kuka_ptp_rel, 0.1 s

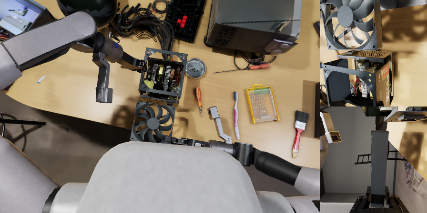R joints -5 64 -64 -110 102 14 41, 147 -4 104, 12 99 0, 0 0 -100, 25. L joints -99 52 117 -101 25 -44 -29, 383 103 137, 1 -48 -88, 12 87 -47, 12. Camera 120 25 834, 19 1 -98, 5 -100 0

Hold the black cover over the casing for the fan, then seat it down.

R: GRIP(0.0)
L: PTP_REL {A1 -0.01, A2 -0.28, A3 0.04, A4 0.49, A5 -0.47, A6 -0.26, A7 -0.07}
L: GRIP(0.0)
